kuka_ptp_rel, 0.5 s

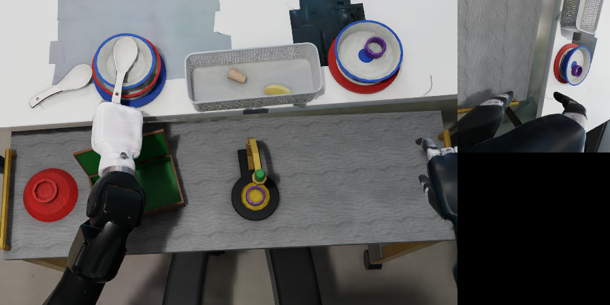R joints -5 -43 8 -37 -61 19 30, 400 -292 143, 56 12 -82, 81 17 57, 53, tips -3 82 170, -4 155 178, -13 98 123, -34 102 116, -48 104 110. L joints -28 17 -21 -5 99 3 -48, 492 201 36, 10 39 -92, 97 -24 0, 34, tips 2 118 133, 1 179 138, 10 127 91, 27 127 89, 49 130 87. Camera 172 20 1004, 28 -1 -96, -4 -100 0

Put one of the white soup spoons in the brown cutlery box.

R: GRIP(58.6)
L: PTP_REL {A1 0.88, A2 1.15, A3 6.70, A4 -6.49, A5 -1.45, A6 4.64, A7 -1.68}
L: GRIP(40.0)
